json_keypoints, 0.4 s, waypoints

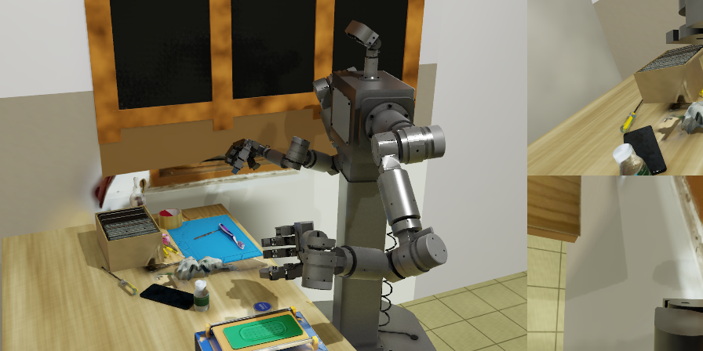R 397 -377 140, 67 11 -73, 4 98 18, 98, tips -60 -40 150, -91 -152 147, -66 -171 144, -6 -90 64. L 377 433 175, 95 2 -32, 2 -100 0, 128, tips -62 47 147, -94 190 126, -73 217 120, -11 105 32. Camera 530 1773 889, -10 -93 -34, -99 11 0
{"right": {"points": [316.0, -389.6, 227.5, 394.5, -434.8, 129.0, 399.4, -318.5, 150.8], "thumb": [-59.5, -39.6, 149.6], "index": [-90.6, -151.8, 147.3], "middle": [-66.1, -171.2, 144.3], "ring": [-5.7, -90.2, 63.9]}, "left": {"points": [263.1, 431.0, 213.1, 378.2, 359.0, 175.0, 375.5, 507.1, 175.1], "thumb": [-61.7, 47.0, 146.6], "index": [-93.8, 190.3, 126.5], "middle": [-72.6, 217.0, 120.0], "ring": [-11.1, 104.8, 32.3]}}

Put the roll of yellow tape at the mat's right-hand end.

{"right": {"points": [340.8, -368.8, 232.5, 420.9, -407.4, 134.1, 409.7, -295.5, 146.0], "thumb": [-59.3, -43.6, 148.4], "index": [-87.0, -146.3, 146.8], "middle": [-62.6, -165.3, 144.0]}, "left": {"points": [263.1, 430.9, 213.1, 378.2, 358.9, 175.0, 375.5, 507.2, 175.1]}}
